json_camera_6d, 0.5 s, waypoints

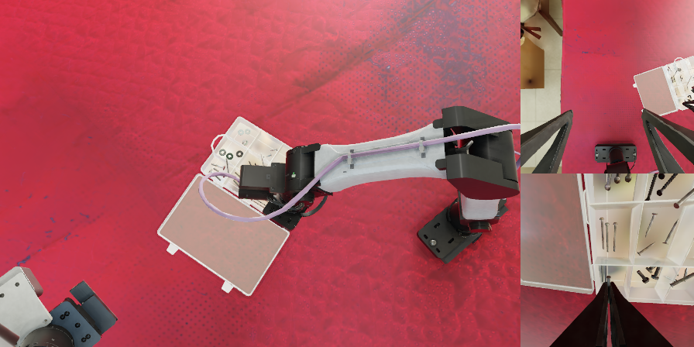R 52 79 895, -6 34 94, 55 -77 32, 2. L -272 198 593, -26 -8 96, 78 -60 16, 90. Camera 923, 0 -29 -96
{"right": {"position": [0.052, 0.079, 0.895], "rotation": [-0.832, -0.536, 0.144, 0.552, -0.771, 0.317], "gripper": 0.002}, "left": {"position": [-0.272, 0.198, 0.593], "rotation": [-0.567, -0.793, -0.222, 0.780, -0.604, 0.164], "gripper": 0.090}}

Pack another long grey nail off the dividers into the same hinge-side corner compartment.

{"right": {"position": [0.049, 0.083, 0.912], "rotation": [-0.827, -0.539, 0.158, 0.560, -0.765, 0.318], "gripper": 0.000}, "left": {"position": [-0.272, 0.198, 0.593], "rotation": [-0.567, -0.793, -0.223, 0.780, -0.604, 0.164], "gripper": 0.090}}
